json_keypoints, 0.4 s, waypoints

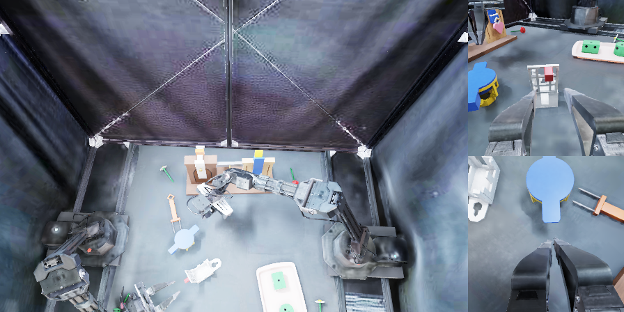R 81 79 101, -47 43 -77, 68 73 0, 0. L -165 157 96, 57 -82 -9, -82 -57 0, 29. Camera -240 -37 1267, 44 1 -90, 4 -100 1
{"right": {"points": [137.0, 27.3, 193.4, 74.2, 71.3, 100.6, 87.8, 86.0, 100.5]}, "left": {"points": [-233.3, 254.9, 106.3, -185.2, 142.7, 95.6, -144.7, 170.9, 95.4]}}

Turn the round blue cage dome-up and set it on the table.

{"right": {"points": [135.7, 27.2, 196.2, 72.8, 72.1, 103.9, 86.5, 86.7, 103.9]}, "left": {"points": [-233.3, 254.9, 106.1, -185.4, 142.6, 95.5, -144.5, 171.1, 95.3]}}
